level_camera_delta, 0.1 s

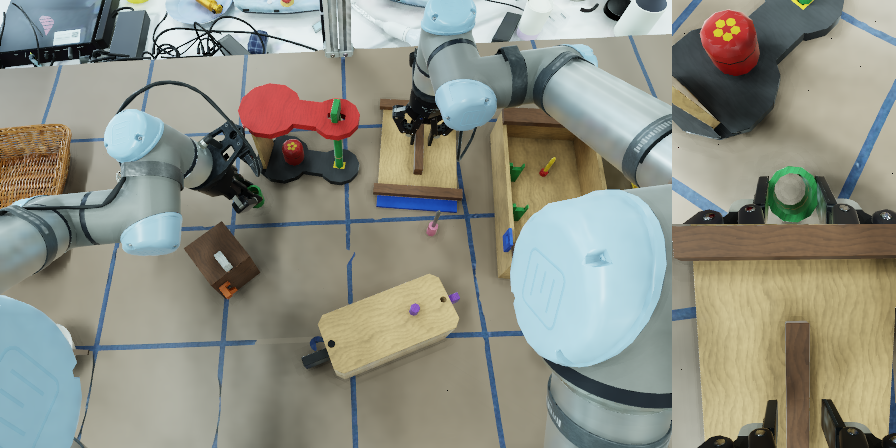R 147 761 539, 0 100 1, 99 0 -10, 34. L -203 759 416, 32 93 21, 53 1 -85, 35. Camera 817, -4 91 41, 100 4 0

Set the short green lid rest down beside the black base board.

R500500500500500500499 L501510499501500499466
